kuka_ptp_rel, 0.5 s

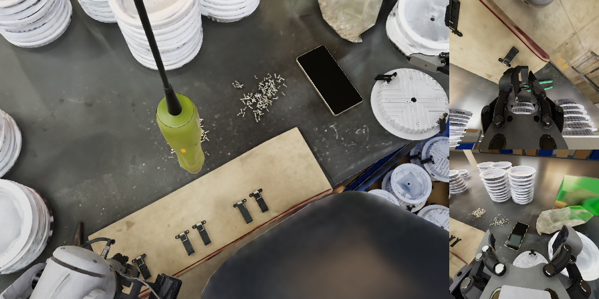R joints -90 -51 155 -121 0 -28 79, 354 -454 239, 90 36 -23, 37 -93 1, 121. L joints -74 -42 65 -138 49 -55 -15, 251 225 54, 0 0 -100, -66 75 -1, 13. Camera 193 31 791, 25 -14 -96, -48 -88 0

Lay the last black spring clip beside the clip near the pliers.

L: PTP_REL {A1 -1.36, A2 -6.34, A3 4.72, A4 -0.51, A5 51.63, A6 17.23, A7 39.67}
L: GRIP(0.0)
